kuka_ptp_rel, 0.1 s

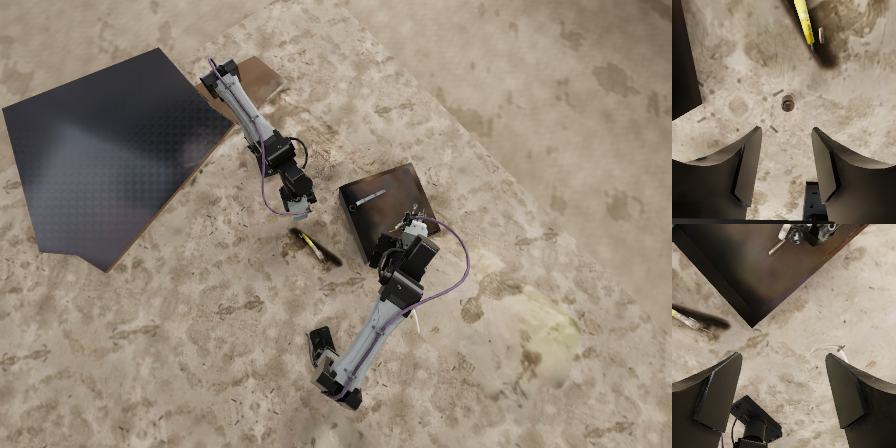R joints 37 96 101 -67 -8 -14, 288 -167 242, 29 39 -88, 80 -60 -1, 87. L joints -70 74 53 -41 9 16, 80 128 122, 1 -49 -87, -100 -3 0, 51. Camera 106 -180 1070, 7 20 -98, 95 -32 0

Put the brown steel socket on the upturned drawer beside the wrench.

R: PTP_REL {A1 0.00, A2 0.00, A3 0.00, A4 0.11, A5 0.00, A6 0.00}
R: GRIP(87.0)
L: PTP_REL {A1 -0.10, A2 0.23, A3 -0.38, A4 0.57, A5 -0.09, A6 -0.11}
L: GRIP(51.9)
